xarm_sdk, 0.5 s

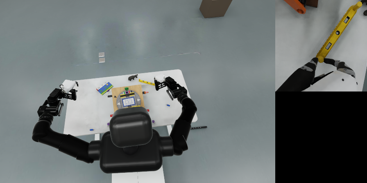R 575 -237 55, 6 32 -94, 97 21 13, 11, tips -3 146 195, -4 163 211, -20 118 166, -41 123 160, -62 131 156. L 512 415 174, 27 -25 -93, 92 -20 32, 31, tips 13 117 202, 14 168 216, 27 115 170, 49 119 164, 70 124 158. Camera -108 -35 1151, 49 -3 -87, -8 -100 -1
right.set_servo_cartesian([574.6, -236.6, 55.1, 171.9, -17.4, 104.9])
right.set_gripper_position(105)
right.move_thumb(-3.3, 146.5, 195.1)
right.move_index(-3.7, 162.7, 210.9)
right.move_middle(-19.5, 118.0, 166.2)
right.move_ring(-41.2, 123.4, 160.2)
right.move_little(-62.4, 131.0, 156.1)
left.set_servo_cartesian([511.9, 415.0, 173.7, 160.9, 10.1, 74.1])
left.set_gripper_position(275)
left.move_thumb(13.2, 116.6, 202.0)
left.move_index(14.2, 167.9, 215.7)
left.move_middle(26.8, 115.4, 169.8)
left.move_ring(48.8, 119.4, 163.8)
left.move_little(70.2, 124.5, 157.8)

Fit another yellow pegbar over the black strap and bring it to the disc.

right.set_servo_cartesian([567.8, -293.3, 73.7, 172.2, -18.1, 96.4])
right.set_gripper_position(0)
right.move_index(-3.7, 162.6, 210.9)
right.move_middle(-19.5, 118.0, 166.1)
left.set_servo_cartesian([511.9, 415.2, 173.7, 160.8, 10.1, 74.1])
left.set_gripper_position(268)
left.move_thumb(13.2, 116.4, 202.0)
left.move_index(14.2, 168.6, 215.7)
left.move_ring(48.7, 119.4, 163.7)
